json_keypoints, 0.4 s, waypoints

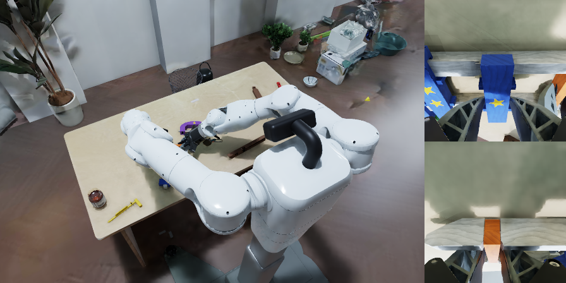R 537 137 19, 32 64 -70, -90 44 0, 12. L 469 183 42, -22 -45 -87, 90 -44 -1, 27. Camera -277 364 1099, 56 -27 -78, -43 -90 0
{"right": {"points": [499.2, 60.4, 103.5, 551.4, 129.6, 19.0, 522.9, 143.7, 19.0]}, "left": {"points": [495.4, 236.9, 145.4, 489.7, 173.0, 41.4, 447.8, 193.3, 41.6]}}

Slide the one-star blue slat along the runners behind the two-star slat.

{"right": {"points": [498.9, 60.5, 103.4, 546.0, 132.3, 19.0, 528.1, 141.2, 19.0]}, "left": {"points": [495.9, 236.9, 138.6, 478.2, 178.6, 34.7, 460.2, 187.3, 34.8]}}
